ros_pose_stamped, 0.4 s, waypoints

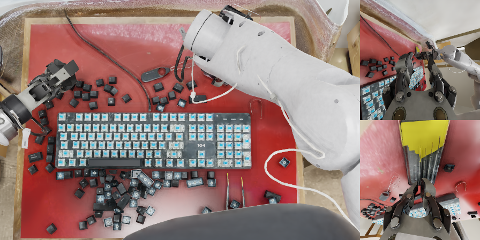R 517 -102 23, 10 -9 -99, -61 -80 1, 5. L 503 201 178, 62 -76 -20, -17 -38 91, 35. Camera 190 18 1005, 22 -2 -97, -11 -99 0
right_pose: {position: {x: 0.5174, y: -0.1015, z: 0.0235}, orientation: {x: 0.945, y: -0.319, z: 0.063, w: 0.024}}
right_gripper: {position: 0.0053}
left_pose: {position: {x: 0.5032, y: 0.2010, z: 0.1783}, orientation: {x: 0.766, y: 0.118, z: 0.323, w: 0.542}}
left_gripper: {position: 0.0348}

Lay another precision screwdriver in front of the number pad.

right_pose: {position: {x: 0.4723, y: -0.1078, z: 0.0561}, orientation: {x: 0.951, y: -0.281, z: 0.123, w: 0.039}}
right_gripper: {position: 0.0000}
left_gripper: {position: 0.0356}
